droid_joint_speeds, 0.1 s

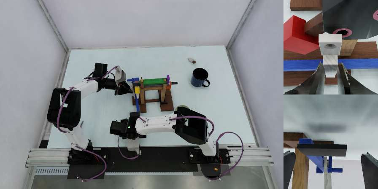R joints 79 117 81 -46 26 -107, 184 74 44, 46 2 -89, -6 100 -1, 71. L joints -11 101 58 -11 68 50, 333 88 115, 3 -96 -29, -100 -4 2, 12. Camera -185 7 961, 50 2 -87, 0 -100 -3

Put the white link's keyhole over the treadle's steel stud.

[0.00, 0.00, 0.00, 0.00, 0.00, 0.00, 0.17, 0.00, 0.03, 0.06, -0.13, 0.04, 0.07, 1.00]
